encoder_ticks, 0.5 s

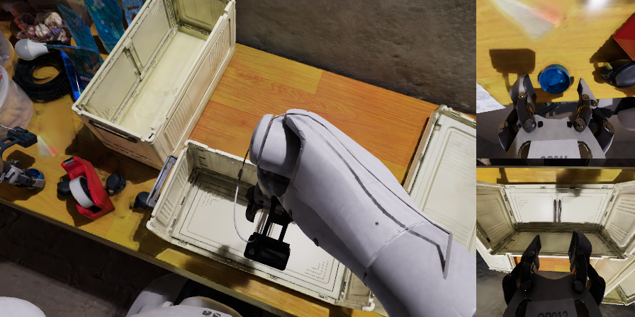R joints 53 -99 -53 -91 -83 -40 -59, 325 -8 281, -19 -3 -98, -2 100 -2, 55. L joints 41 -5 12 -66 2 -27 -28, 247 664 21, 18 -2 -98, -6 -100 1, 84. Camera 182 6 938, 33 12 -93, 35 -94 0
2651,926,1445,1008,1101,1588,1377,55,2509,1996,2190,1302,2067,1743,1734,84

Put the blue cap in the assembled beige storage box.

2651,926,1445,1008,1101,1588,1377,56,2515,1986,2194,1311,2065,1750,1741,20
